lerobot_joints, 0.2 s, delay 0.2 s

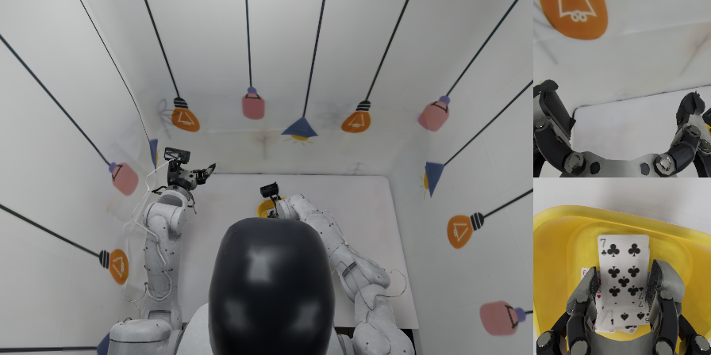R joints -40 -75 33 -69 -43 17 68, 488 -44 23, 24 21 -95, 43 -90 -9, 58. L joints 72 -83 -92 -117 76 -6 -54, 557 236 335, 94 -16 -29, -17 -99 -1, 120. Camera 26 -8 1228, 47 1 -88, 3 -100 1
{"right_j1.pos": -39.7, "right_j2.pos": -75.3, "right_j3.pos": 33.0, "right_j4.pos": -69.1, "right_j5.pos": -43.2, "right_j6.pos": 17.1, "right_j7.pos": 67.9, "right_grip.pos": 49, "left_j1.pos": 71.6, "left_j2.pos": -83.2, "left_j3.pos": -91.9, "left_j4.pos": -117.4, "left_j5.pos": 76.2, "left_j6.pos": -6.1, "left_j7.pos": -54.4, "left_grip.pos": 100}

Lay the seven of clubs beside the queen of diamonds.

{"right_j1.pos": -39.5, "right_j2.pos": -75.0, "right_j3.pos": 33.2, "right_j4.pos": -70.3, "right_j5.pos": -43.2, "right_j6.pos": 17.5, "right_j7.pos": 69.0, "right_grip.pos": 39, "left_j1.pos": 71.6, "left_j2.pos": -83.2, "left_j3.pos": -91.9, "left_j4.pos": -117.4, "left_j5.pos": 76.2, "left_j6.pos": -6.1, "left_j7.pos": -54.4, "left_grip.pos": 100}
